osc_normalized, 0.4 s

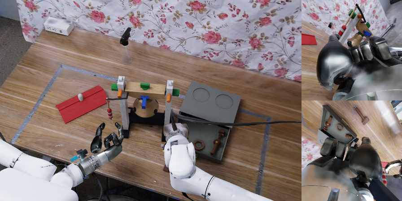R 452 -151 168, -7 14 -99, -100 -4 6, 30, tips 1 -151 239, 2 -190 240, 9 -149 145, 31 -152 138, 49 -153 126. L 443 78 198, 92 36 17, 37 -93 0, 37, tips -35 148 227, -33 195 225, -17 159 128, 3 162 122, 21 171 111. Camera -113 -283 1311, 53 19 -83, 33 -94 0

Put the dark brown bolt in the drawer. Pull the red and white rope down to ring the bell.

[-0.096, -0.062, -0.507, -0.046, -0.021, -0.059, 0.33, 0.000, 0.000, 0.000, 0.000, 0.000, 0.000, 0.000, 0.000, 0.000, 0.000, 0.000, 0.000, 0.000, 0.000, 0.000, -0.001, 0.002, -0.004, 0.000, 0.000, 0.000, 0.15, 0.000, 0.000, 0.000, 0.000, 0.000, 0.000, 0.000, 0.000, 0.000, 0.000, 0.000, 0.000, 0.000, 0.000, 0.000]
